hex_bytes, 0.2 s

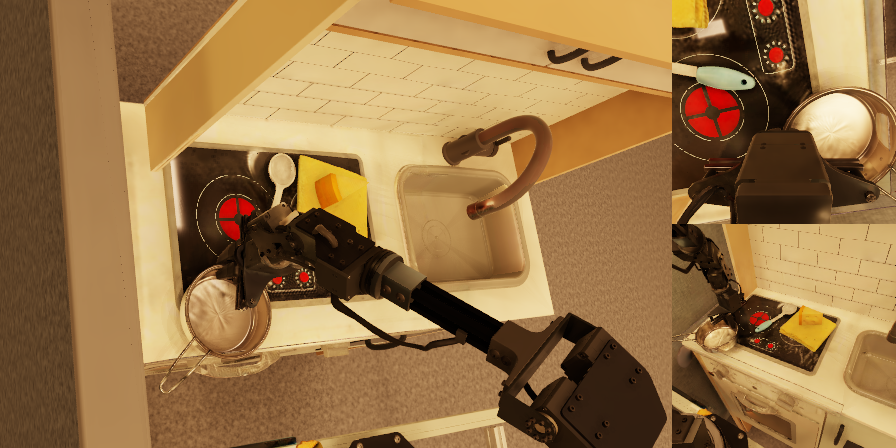R 323 668 186, 1 100 -1, -3 -1 -100, 7. Camera 700, 54 78 31, 82 -57 0

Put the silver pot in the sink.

8107E7732800800802FFF
